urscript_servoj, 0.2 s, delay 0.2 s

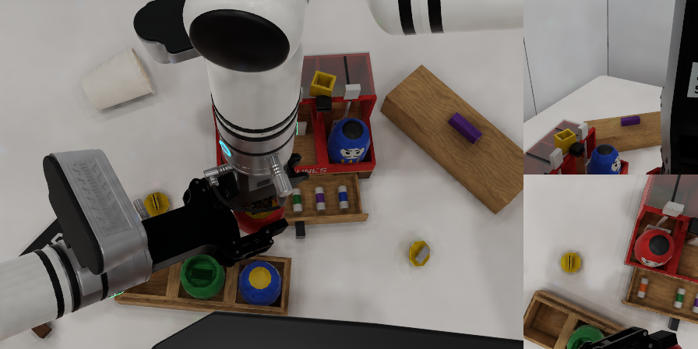R joints 107 88 20 72 -68 72 61, 292 8 204, 0 0 -100, 26 -97 0, 5. L joints -20 -75 -29 -109 5 -1 -231, 292 9 190, 39 -81 -44, -90 -43 0, 52. Camera 105 21 764, 36 -3 -93, -8 -100 0
servoj([1.8626, 1.5388, 0.3569, 1.2567, -1.1955, 1.2497, 1.0674]) # right
rq_move(234) # right
servoj([-0.3471, -1.3059, -0.5084, -1.9096, 0.0921, -0.0241, -4.0315]) # left
rq_move(48) # left

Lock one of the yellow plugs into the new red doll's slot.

servoj([1.9107, 1.5113, 0.2766, 1.2587, -1.1028, 1.1937, 1.8342]) # right
rq_move(255) # right
servoj([-0.3468, -1.3057, -0.5110, -1.9114, 0.0921, -0.0290, -4.0318]) # left
rq_move(213) # left
